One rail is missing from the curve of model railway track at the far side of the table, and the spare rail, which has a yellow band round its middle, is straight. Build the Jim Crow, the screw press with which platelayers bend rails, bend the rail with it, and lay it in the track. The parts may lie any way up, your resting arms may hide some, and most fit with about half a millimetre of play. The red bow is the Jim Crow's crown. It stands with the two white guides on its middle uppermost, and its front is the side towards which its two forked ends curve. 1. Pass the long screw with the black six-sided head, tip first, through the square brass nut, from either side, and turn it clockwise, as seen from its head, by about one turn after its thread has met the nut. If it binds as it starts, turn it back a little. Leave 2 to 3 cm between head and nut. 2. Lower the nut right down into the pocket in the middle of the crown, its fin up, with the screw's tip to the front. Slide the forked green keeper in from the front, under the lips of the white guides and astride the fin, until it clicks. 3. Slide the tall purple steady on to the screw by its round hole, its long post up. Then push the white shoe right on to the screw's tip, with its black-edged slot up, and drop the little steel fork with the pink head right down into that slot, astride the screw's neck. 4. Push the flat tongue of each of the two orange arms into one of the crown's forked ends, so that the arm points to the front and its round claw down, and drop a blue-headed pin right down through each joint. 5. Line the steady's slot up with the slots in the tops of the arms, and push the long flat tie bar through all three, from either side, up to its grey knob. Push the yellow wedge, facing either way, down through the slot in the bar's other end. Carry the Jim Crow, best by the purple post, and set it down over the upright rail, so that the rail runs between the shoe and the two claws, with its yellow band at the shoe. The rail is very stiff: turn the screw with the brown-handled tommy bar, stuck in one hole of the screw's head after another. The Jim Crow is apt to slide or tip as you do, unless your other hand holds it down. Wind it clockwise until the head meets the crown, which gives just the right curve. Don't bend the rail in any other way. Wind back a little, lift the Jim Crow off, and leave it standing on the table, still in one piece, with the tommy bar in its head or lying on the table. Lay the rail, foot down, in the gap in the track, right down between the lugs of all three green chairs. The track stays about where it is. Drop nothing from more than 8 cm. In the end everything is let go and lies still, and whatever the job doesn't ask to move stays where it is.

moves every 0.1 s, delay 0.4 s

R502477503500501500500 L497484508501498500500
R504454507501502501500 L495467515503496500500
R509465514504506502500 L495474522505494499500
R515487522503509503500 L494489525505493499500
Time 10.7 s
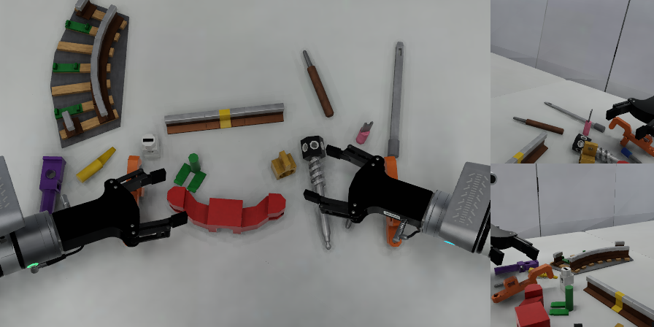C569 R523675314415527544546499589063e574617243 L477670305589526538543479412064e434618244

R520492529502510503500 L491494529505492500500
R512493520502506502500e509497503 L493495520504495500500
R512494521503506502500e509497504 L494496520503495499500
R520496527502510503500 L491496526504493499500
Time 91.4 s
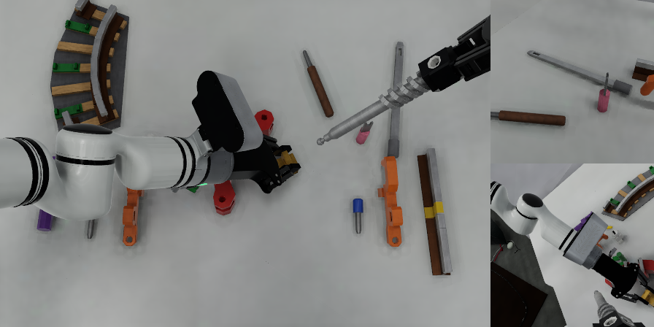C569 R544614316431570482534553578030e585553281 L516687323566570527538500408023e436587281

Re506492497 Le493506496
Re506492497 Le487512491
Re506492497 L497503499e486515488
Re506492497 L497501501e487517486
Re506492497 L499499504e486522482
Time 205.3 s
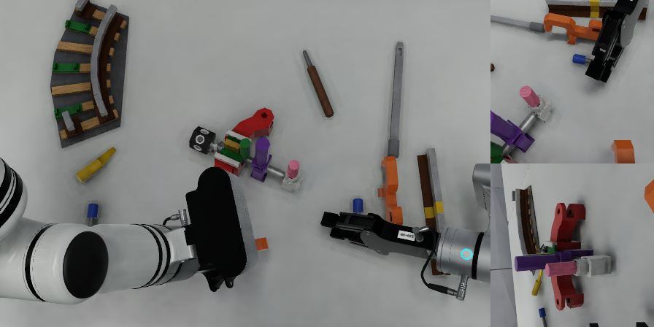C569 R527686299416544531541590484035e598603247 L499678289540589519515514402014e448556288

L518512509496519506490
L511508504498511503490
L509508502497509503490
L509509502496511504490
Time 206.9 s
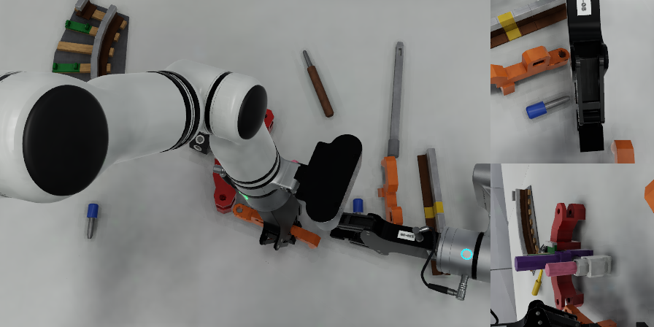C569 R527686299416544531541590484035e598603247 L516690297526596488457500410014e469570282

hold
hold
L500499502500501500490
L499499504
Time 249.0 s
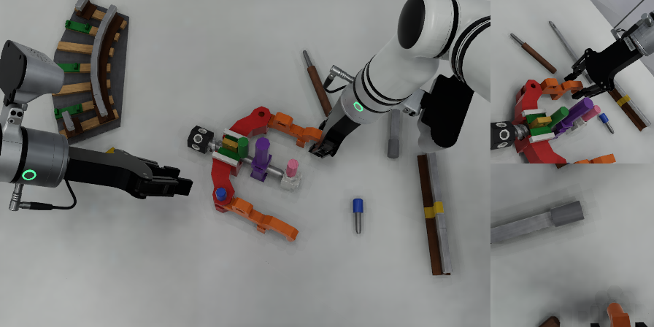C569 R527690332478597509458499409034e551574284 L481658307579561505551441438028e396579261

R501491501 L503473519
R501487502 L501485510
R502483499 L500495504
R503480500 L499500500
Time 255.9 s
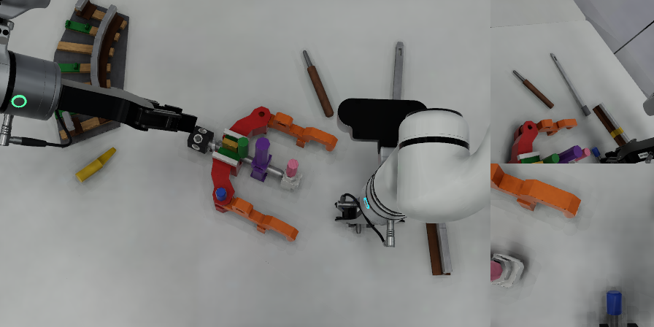C569 R540693302502599511600499496018e571569285 L483641318579561508553439441028e398569267

R500504499500500499491
R500502499500500499491
R500501500500500500485
R500500501500500500490
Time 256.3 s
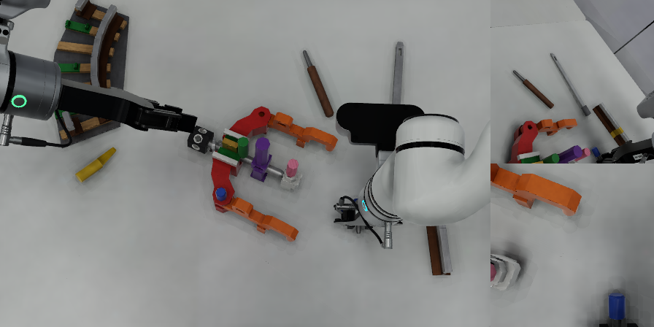C569 R540696302502599511600499496018e570571285 L483641318579561508553439441028e398569267

R500500501500500500493
R501500500500500500494
R500500499500500500494
hold
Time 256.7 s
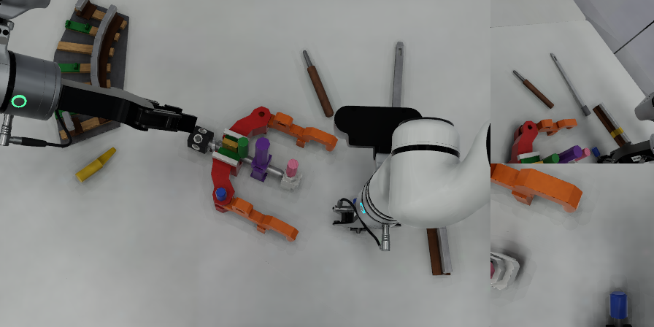C569 R540697302502599510600498496007e570572285 L483641318579561508553439441028e398569267

hold
hold
hold
R497487502502496502494
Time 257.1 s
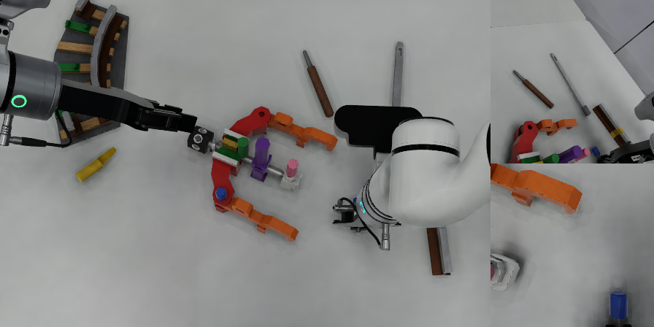C569 R540697302502599510600498496007e570572285 L483641318579561508553439441028e398569267

R493473504504492504494
R488471511508488506494
R484475515511486507494
R482479514511485507494
R481480513511485506494
R481481512512486506494
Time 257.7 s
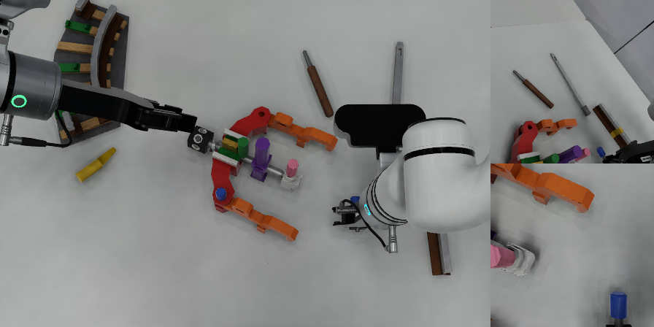C569 R537691302497599514600502504007e573568285 L483641318579561508553439441028e398569267

R481482511512486506494
R484483511513486505494
R483482512513487504494
R482482511513487504494
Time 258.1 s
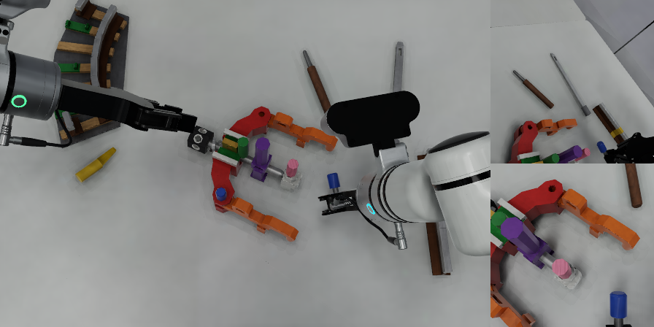C569 R530683306485595526597509524007e578563284 L483641318579561508553439441028e398569267

R481482511514487504494
R482483510514488503494
R482483510514488503494
R480482511515488503494
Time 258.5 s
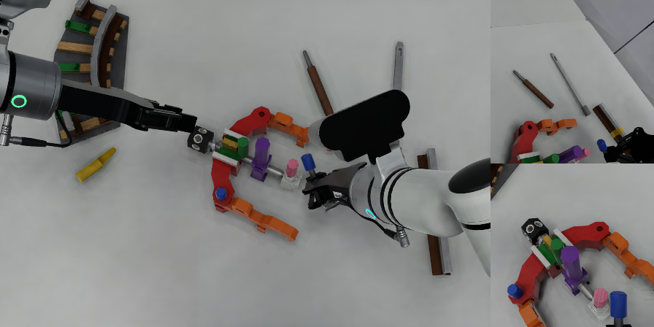C569 R521674312469586540587509548007e585566281 L483641318579561508553439441028e398569267

R480483510515489503494
R480482509516489502494
R481483509516490501494
R489491506509495501494
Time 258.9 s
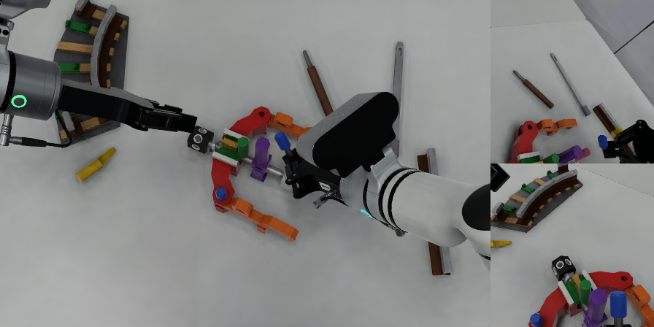C569 R514667316458577549578502563007e589570279 L483641318579561508553439441028e398569267

R497498502
hold
hold
hold
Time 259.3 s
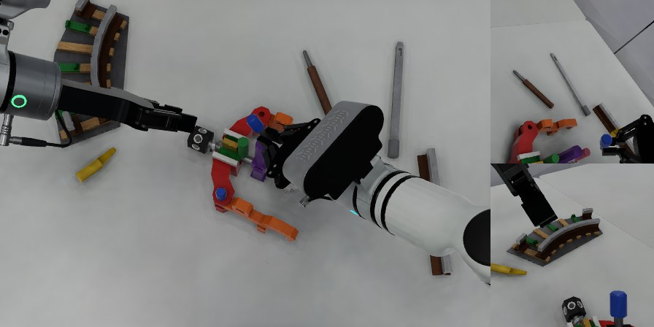C569 R505660320447563558567488574007e592576276 L483641318579561508553439441028e398569267

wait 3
L513506505
L526513509
L525510506
L523509505501502500500
L522512507
L523510504
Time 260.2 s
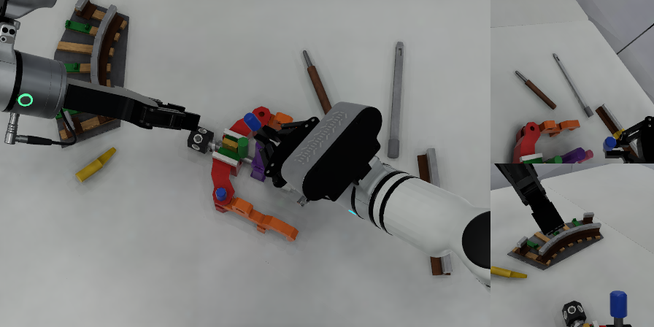C569 R504659321446561558566487574007e592577275 L486643320578562509554440442028e400570268

L519509502
L515509501
L512508500
L510506500
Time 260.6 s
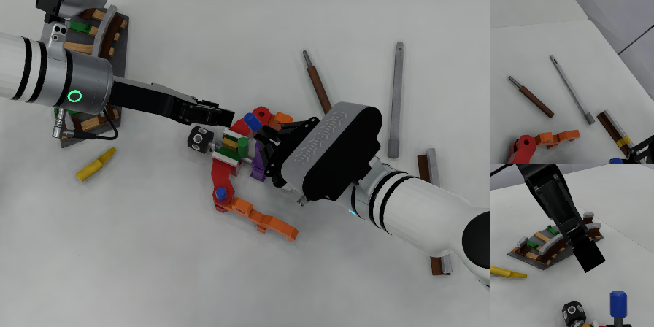C569 R504659321446561558566487574007e592577275 L493647322578562508554440441028e405573273

L508505501
L507504500
L506504500
L506504500
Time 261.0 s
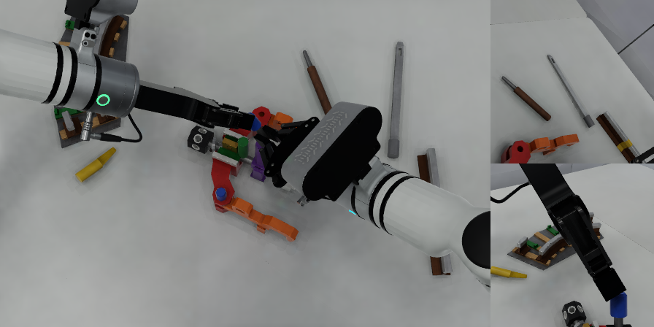C569 R504659321446561558566487574007e592577275 L500651323578562508553440440028e410576275

L507505500
L506504500
L504502500501500500472
L502500500501500500472
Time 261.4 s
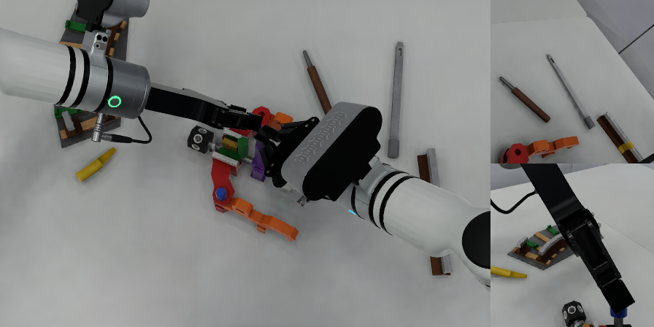C569 R504659321446561558566487574007e592577275 L502653323578562508553440440028e412578276

L501500499500501500484
L500500499500500500488
L500500500500500500488
L500500499500500500488
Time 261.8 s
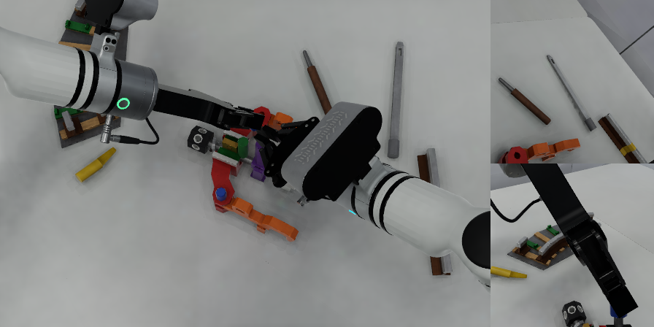C569 R504659321446561558566487574007e592577275 L503654324578562509553440440016e413578276

hold
hold
hold
hold
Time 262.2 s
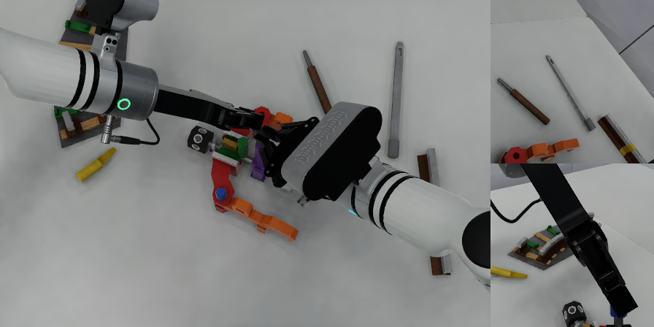C569 R504659321446561558566487574007e592577275 L504654323578562509553441440013e413578276

R500500500500500500523
R500500500500500500523
R500500499500500500518
hold
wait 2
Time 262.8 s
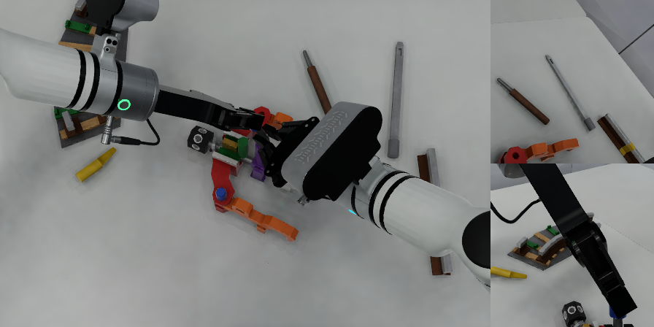C569 R504659321446561558566487574018e592577275 L504654323578562508553441440013e413578276

hold
R502497497
R505494494
R513487488 L502501511504501505490
R519481483 L505501522508502509490
R519481484 L508497524510503508490
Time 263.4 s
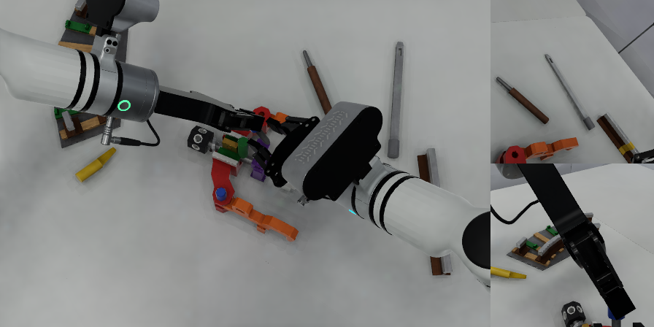C569 R504659320446561558566487574029e592576275 L504654323578562508553440440013e413578276

R515495495496504504500 L509501525511503510490
R511508503491507509500 L510507527512504514490
R511513506488508511500 L511515524513506515490
R510513504488507511500 L510523518512506514490
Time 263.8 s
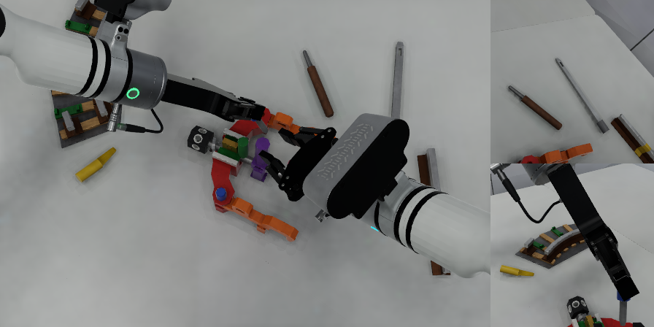C569 R509653314446561558566488574029e597573273 L504654329573567512557449435013e417575279

R510512504488507510500 L508530510510506515490
R510513504487507510500 L508531507511506515490
R509513504487508510500 L509531505510507513490
R509514503487508510500 L508532503507506511490
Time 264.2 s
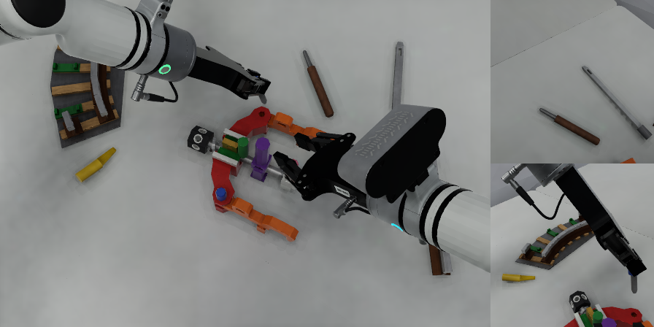C569 R512655314443561554573507568029e603573268 L505660339559578521561473426013e427570285

R508513503487507510500 L507520500503503506490
R508514503487508510500 L507507496
R507513503486508509500 L503500499
R506513501485507509500
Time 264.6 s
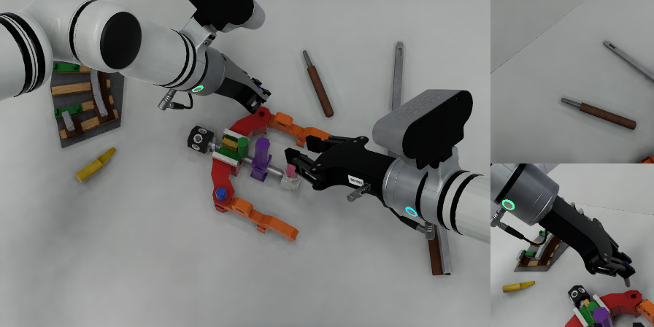C569 R516660316439562549576530557029e607576262 L506673343544585528559496420013e440571287

R507511504486507509500
R507512504486508509500
R506512503486508509500
R505511503486508509500
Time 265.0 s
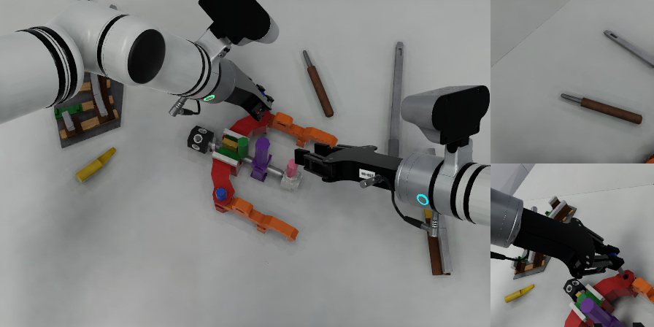C569 R519665317435563543576551540029e608580259 L507677343541586529558499419013e445573286

R505511504486508509500
R505511504486507508500
R504510504487506507500
R503508503489505506500
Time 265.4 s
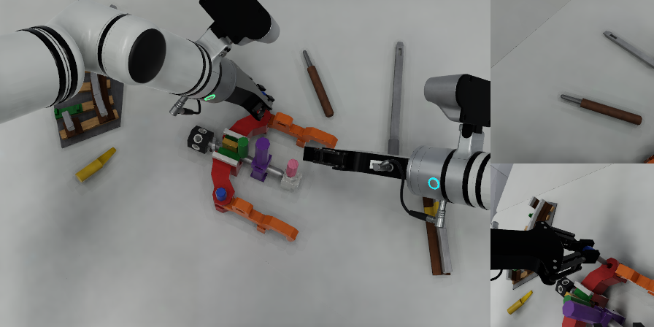C569 R522670319432563538572567519029e607583259 L507677343541586529558499419013e445573286

R501506503491504505500
R499502502495502503500
R499502502496502503500
R501504502494503503500
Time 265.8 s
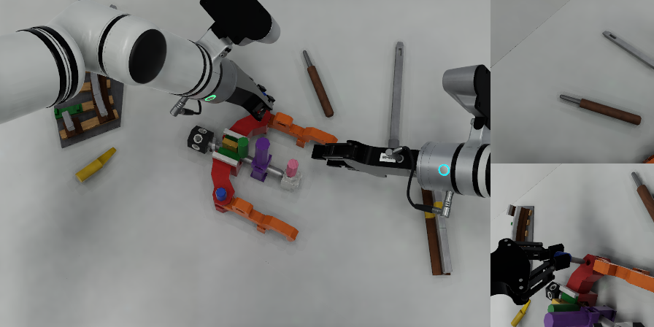C569 R525675320430563533566575499029e604585260 L507677343541586529558499418013e445573286

R503505502493503503500
R501503502494503503500
R500503502495503503500
R499501501
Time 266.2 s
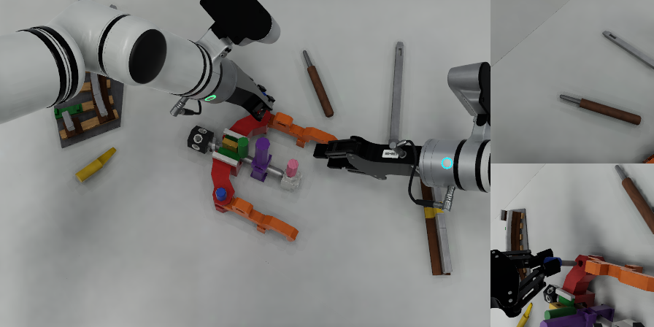C569 R526677320428562530562578489029e602586262 L507677343541586529558499418013e445573286

hold
hold
hold
hold
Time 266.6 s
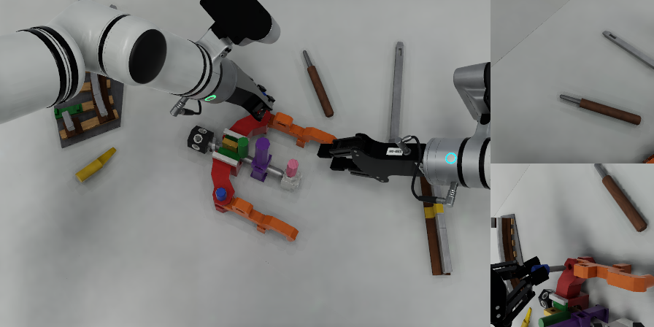C569 R527679321427562528558579478029e600588263 L507677343541586529558499418013e445573286

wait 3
L500502500
L500504500501500499490
L500504501
L499504500
L499505501
L499506501
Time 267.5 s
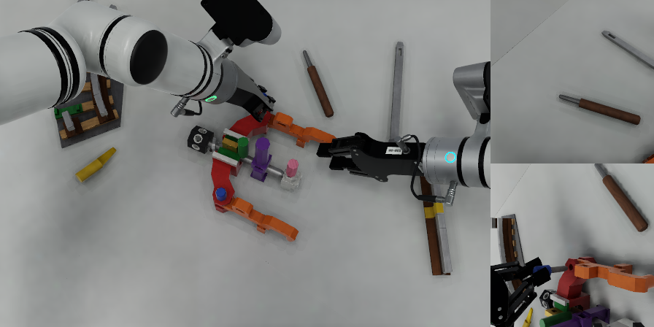C569 R527679321426561528557579478029e599588263 L508677343542586529558500418013e445574286

L499507500
L500507499
L500507500
L500507500
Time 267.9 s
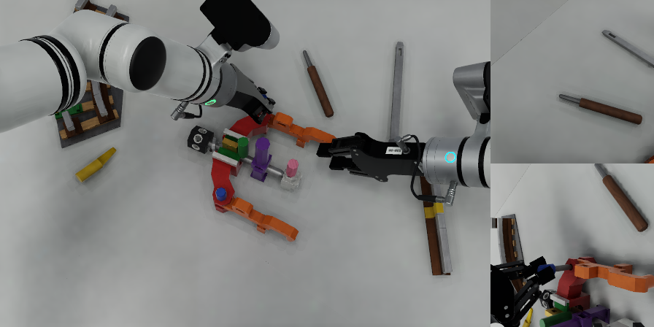C569 R527679321426561528557579478029e599588263 L508679343542586530557500418013e445576286

L500504500
hold
hold
hold
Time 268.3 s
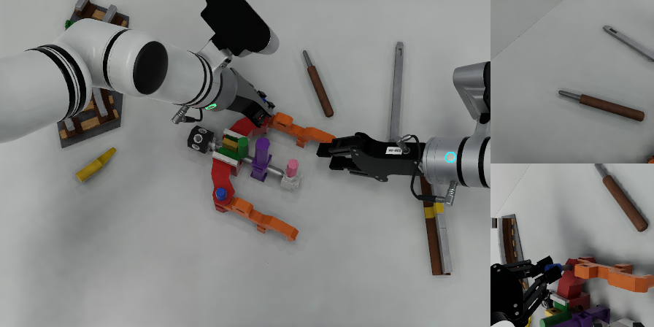C569 R527679321426561528557579478029e599588263 L508681343542586529557500418013e446578285

L499503500
L499506500
L500505500
L500505500
L500506500
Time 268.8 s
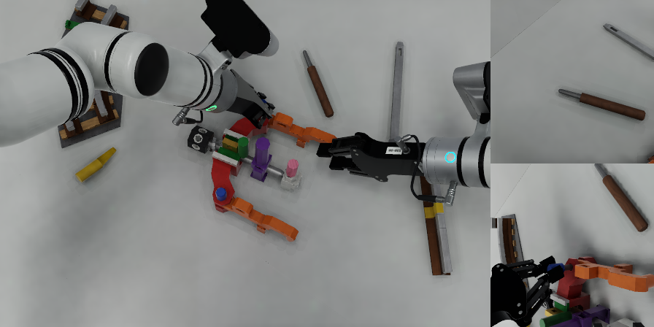C569 R527679321426561528557579478029e599588263 L508682343542586529558500418013e446579284

L500505500
hold
hold
hold
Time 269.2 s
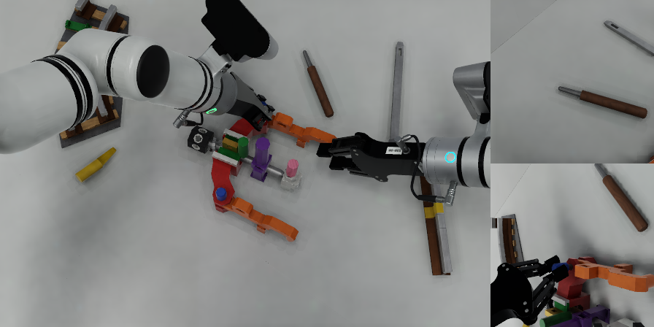C569 R527679321426561528557579478029e599588263 L508684343542586529557500418013e447581284

hold
L500500500500500500514
L500500500500500500509
L500500500500500500506
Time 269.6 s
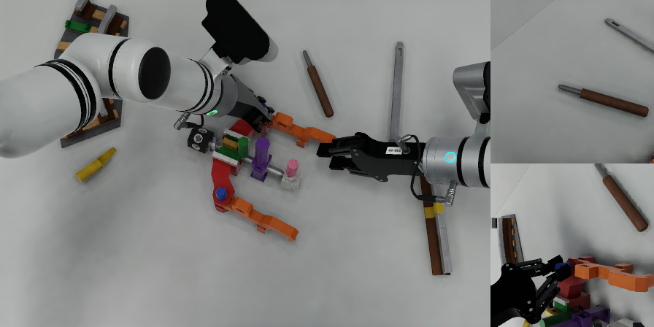C569 R527679321426561528557579478029e599588263 L508685343542586529558500418013e448582283

hold
hold
hold
L497495499
L495491497
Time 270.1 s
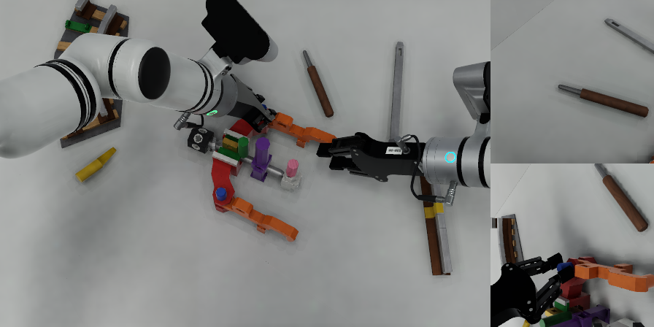C569 R527679321426561528557579478029e599588263 L508685343542586529558500418022e447582283

L491485499
L490481499
L489478499
L489478499
L486473487501506501515
L483468475501511502515
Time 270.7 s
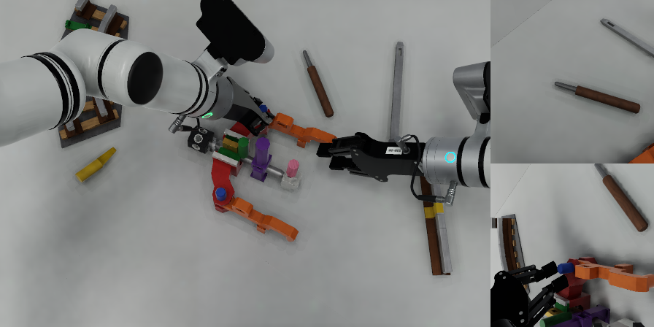C569 R527679321426561528557579478029e599588263 L507683340542586528558498419022e444578285

L479466473501511502509
L479464474502511501500
L479465472501511500500
L478466471501511500500
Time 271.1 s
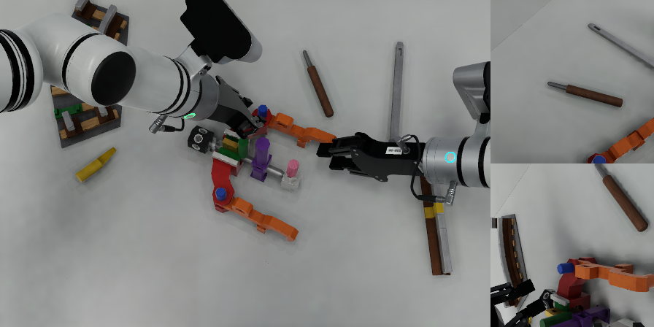C569 R527679321426561528557579478029e599588263 L502673334544586525553498415031e436565287

L485480485501506501500
L492494499
L498499502
hold
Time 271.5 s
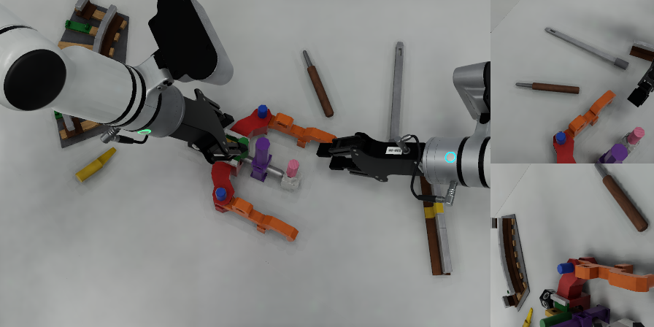C569 R527679321426561528557579478029e599588263 L496659320547586518536499407036e425551285

hold
hold
hold
hold
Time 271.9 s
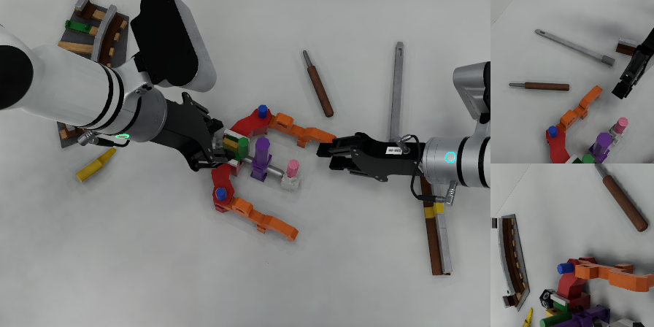C569 R527679321426561528557579478029e599588263 L493656318547587517534500406036e422548283

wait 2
L510510504
L520521508
L520518504
L519518501
L518519504
L517518501
L514515499
